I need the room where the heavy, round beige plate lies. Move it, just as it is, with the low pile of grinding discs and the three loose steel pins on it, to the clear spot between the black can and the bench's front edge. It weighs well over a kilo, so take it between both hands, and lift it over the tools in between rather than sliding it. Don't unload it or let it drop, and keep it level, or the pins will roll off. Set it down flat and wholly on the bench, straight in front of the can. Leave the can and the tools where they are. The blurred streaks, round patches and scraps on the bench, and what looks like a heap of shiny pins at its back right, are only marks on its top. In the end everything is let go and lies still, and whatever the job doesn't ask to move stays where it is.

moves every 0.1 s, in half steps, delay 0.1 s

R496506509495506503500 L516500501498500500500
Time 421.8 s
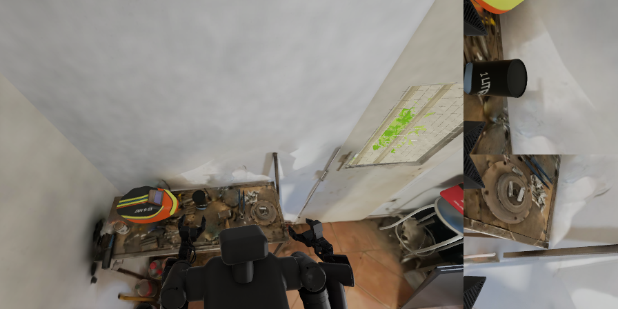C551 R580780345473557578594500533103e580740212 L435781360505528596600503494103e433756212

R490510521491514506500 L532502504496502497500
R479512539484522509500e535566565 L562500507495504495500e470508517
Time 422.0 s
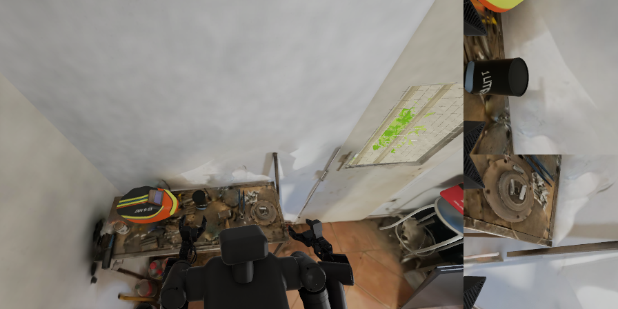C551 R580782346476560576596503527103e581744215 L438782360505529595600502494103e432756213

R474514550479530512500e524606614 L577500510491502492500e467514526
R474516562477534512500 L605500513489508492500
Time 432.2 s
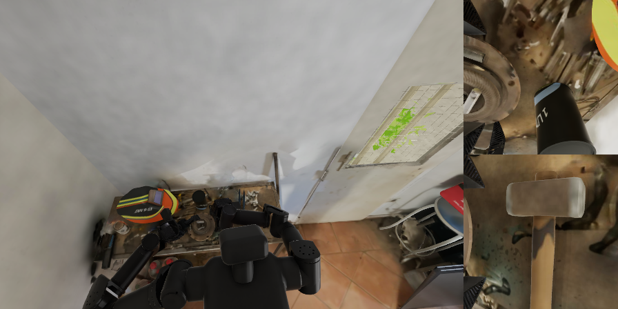C551 R458815352468594488533499405104e549751328 L433804351535582545570445545105e376728248

R455510479498492510500 L531518498504504491500
R459504480499492508500 L533510498502504490500
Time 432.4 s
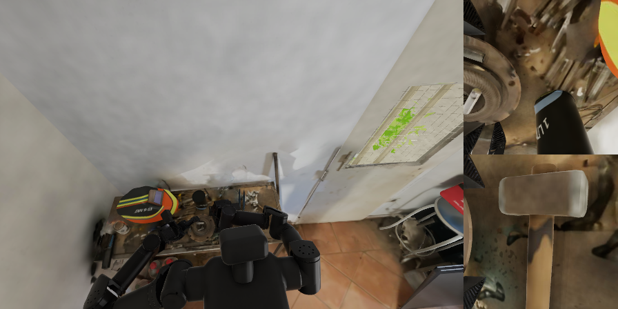C551 R458819352468594488533499406104e548752327 L432808351535582545571445545105e376729249

R459498480500492510500 L535504498502506490500
R459494482500492510500 L536500501504506491500
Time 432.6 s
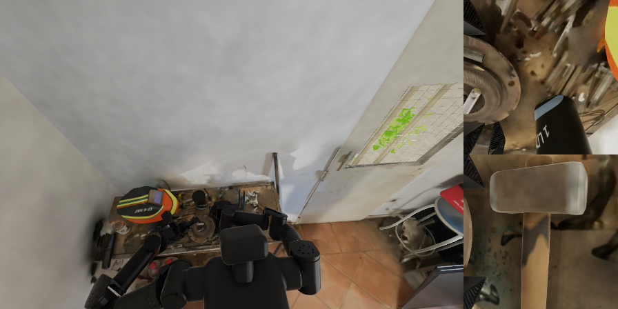C551 R457821352468594488533499406104e548753326 L432810351535582545571446545105e376729249

R461490481499492508500 L537498499504506489500
R461486481501492508500 L536492501504504489500
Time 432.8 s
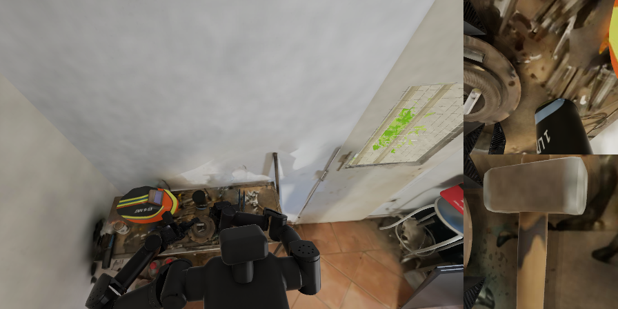C551 R457822352468594488533499406104e548753326 L432812351535582545571446545105e376730250

R463486479501492508500 L537492499504504491500
R465486479501494508500 L537494497504504491500
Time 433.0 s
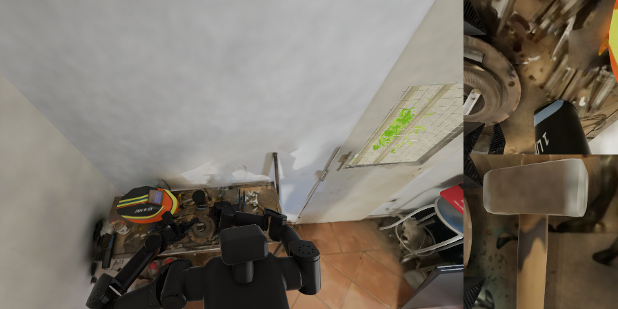C551 R457822352468594488533499406104e548753326 L431813352534582545571446545105e377730250

R468488478499494508500 L535494496502506490500
R468488478499494508500 L538492495502506488500
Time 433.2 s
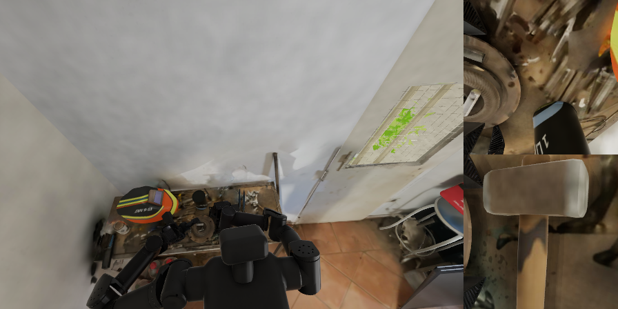C551 R457822352468594488533500406104e548753326 L431814352534582545571446545105e377730250

R468488478499492508500 L538488495502506490500
R469488478499492506500 L538488495502504490500
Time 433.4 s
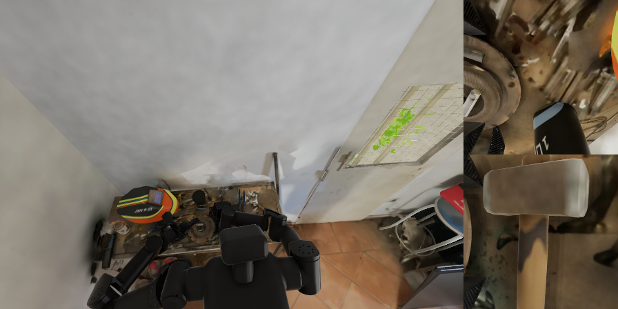C551 R457822353467594488533500406104e548753326 L431814352534582545571446545105e377731250

R469488478499492506500 L538488495502504490500
R469488478499492506500 L538486495502504488500
R470488476499492508500 L538486495502504488500
R470488476499494508500e490508490 L538488495502504488500
R470488476499494506500 L538488495502504490500
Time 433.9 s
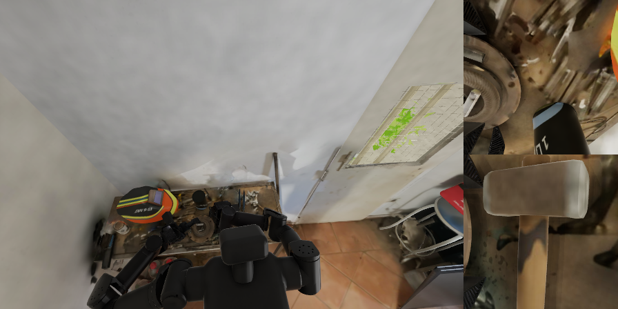C551 R457822353467594488533500406104e548754325 L431814352534582545571446545105e377731250

R470488476499492506500 L538488495502504490500
R470488476499492506500 L538488493502506490500
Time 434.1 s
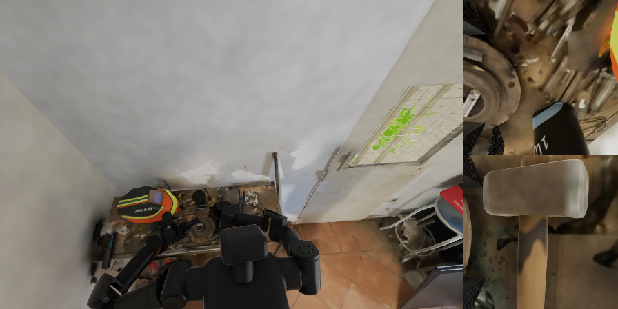C551 R457822353467594488533500406104e548754325 L431814352534582545571446545105e377731250

R474492477499494506500 L532492492502504490500
R478494478499494504500 L528496489499504492500
R483496483 L520500490499504494500
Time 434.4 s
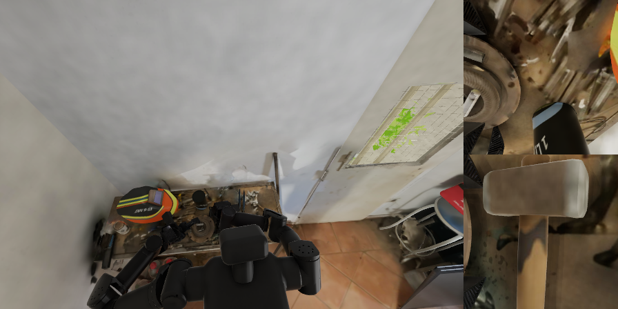C551 R457822353467594488533500406104e548754325 L431814352534582546571446545105e377731250

R488500486500496502500 L512504490499502496500
R498502491500498502500 L498506487498500498500
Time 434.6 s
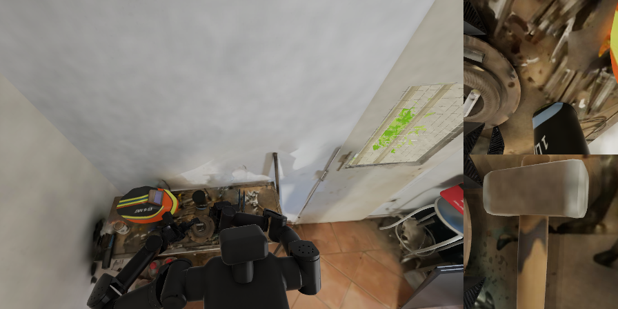C551 R457822353467594488533500406104e548754325 L431814352535582545571445545105e377730250

R507502495500500500500 L486506485498500500500
R511494496 L477496482
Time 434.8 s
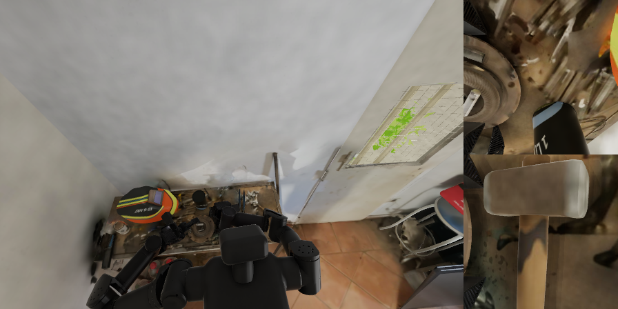C551 R457822353467594489533501406104e549754325 L431814351535582546570445545105e376729249

R511484498 L471482482
R509456504 L476456485
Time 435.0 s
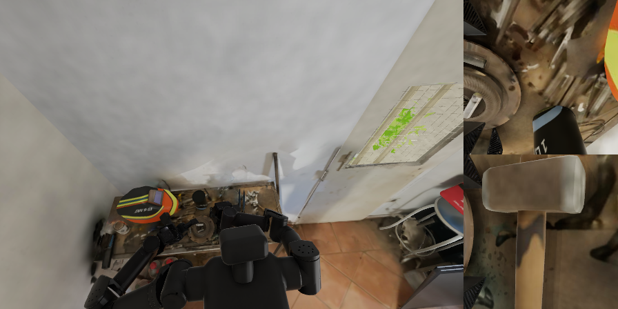C551 R458821352467594488533500406104e550754326 L427812350535582545571445545104e376727247

R509432506 L482436487
R514420511 L484426489
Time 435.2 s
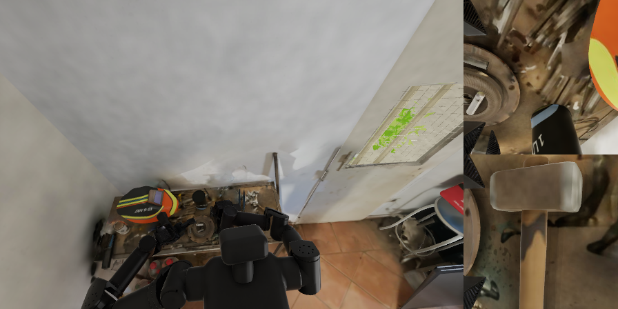C551 R459815352467594488533499406104e551752328 L425806349535583544571446545104e376726245

R522420514 L483426491
R521438516 L487442495
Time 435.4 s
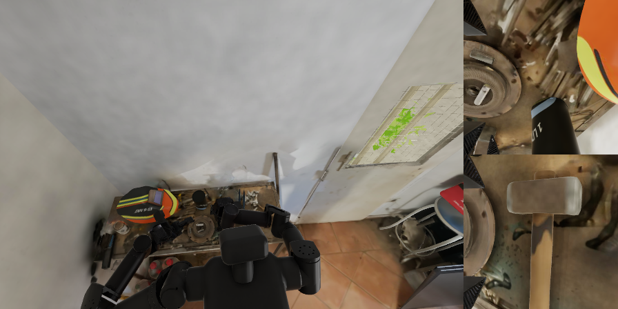C551 R462807352467594487533499406104e552749330 L424798348535583544571446545104e377726242

R518454513 L490458498
R509476506 L496480497
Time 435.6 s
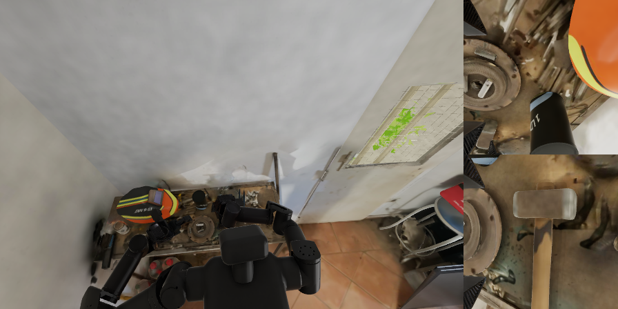C551 R463802354467594488533500406104e554747332 L423794348535583544571446545104e377726241

R503490505 L500494498
R500498500e503492507 L503500496
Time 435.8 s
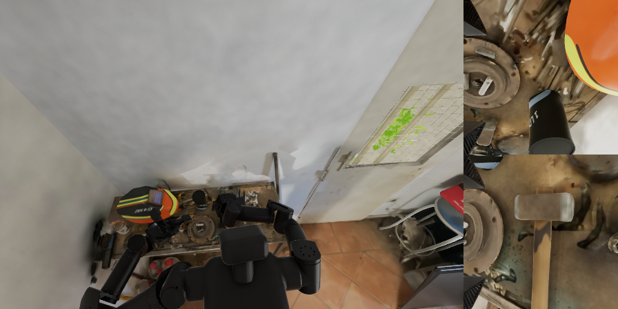C551 R464801354467594489533500406104e555746333 L422793348535582545571446545104e377726240

L503500496
hold
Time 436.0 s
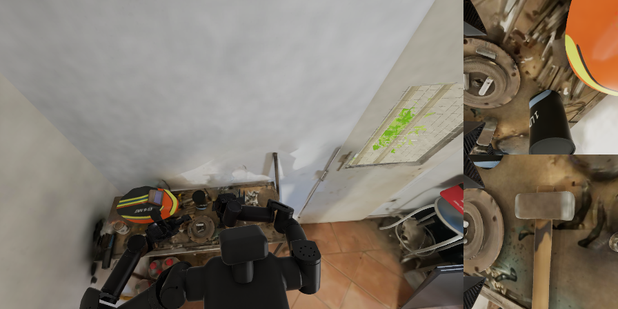C551 R464801354467594488533500406104e555746333 L422793348535582545571446545104e377726240

hold
hold
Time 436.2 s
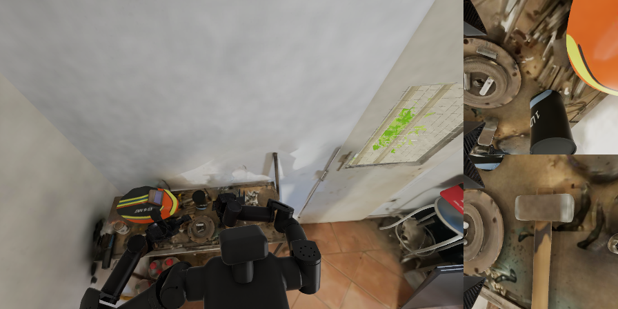C551 R464801354467594489533500406104e555745333 L423793347535582545571446545104e377726240

hold
hold
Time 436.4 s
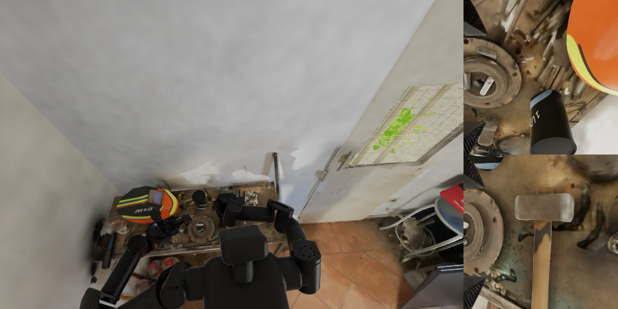C551 R464801354467594488533500406104e555745333 L423793347535582545571446545104e377726240

hold
hold
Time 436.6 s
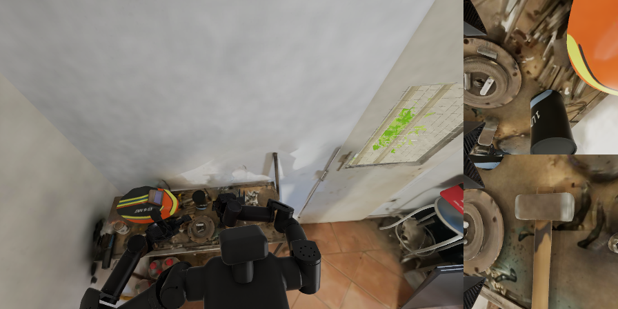C551 R464801354467594488533500406104e555745333 L423793347535582545571446545104e377726240

hold
hold
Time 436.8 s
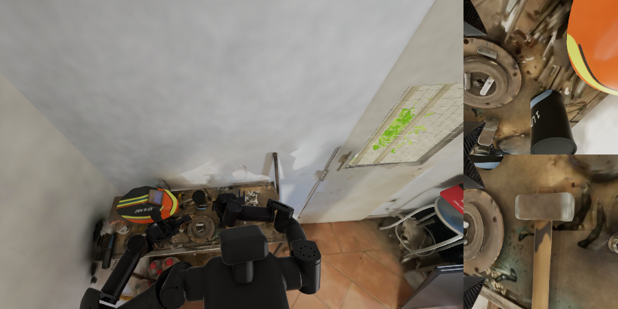C551 R464801354467594488533500406104e555745333 L423793347535582545571446545104e377726240

hold
hold
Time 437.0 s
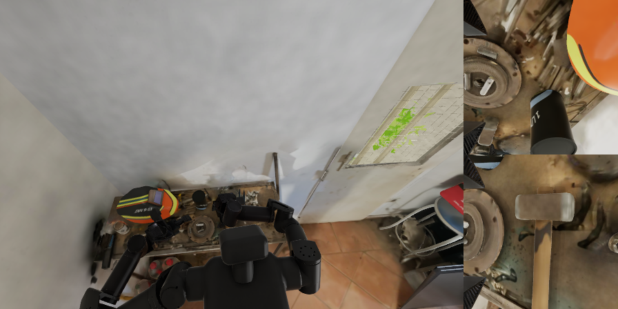C551 R464801354467594488533500406104e555745333 L423793347535582545571446545104e377726240

hold
hold
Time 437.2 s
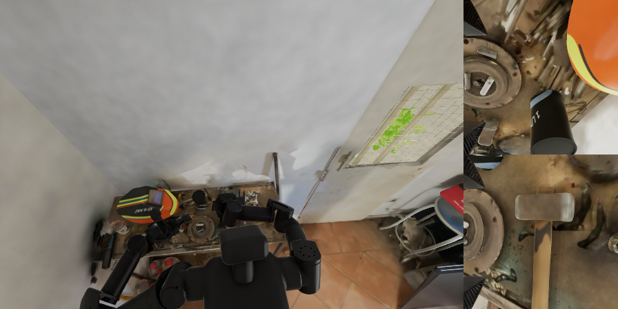C551 R464801354467594488533500406104e555745333 L423793347535582545571446545104e377726240

hold
hold
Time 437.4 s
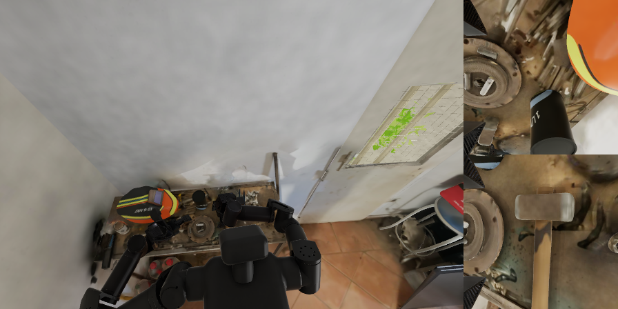C551 R464801354467594488533500406104e555745333 L423793347535582545571446545104e377726240

hold
hold
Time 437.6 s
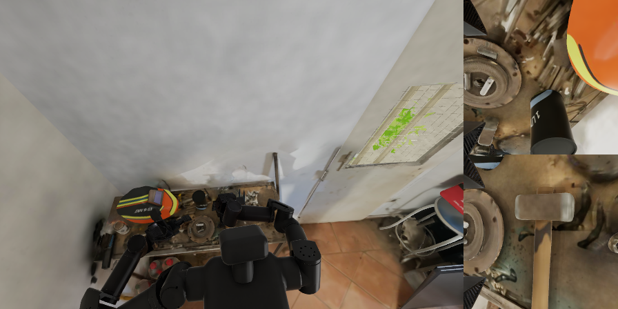C551 R464801354467594488533500406104e555745333 L423793347535582545571446545104e377726240

done
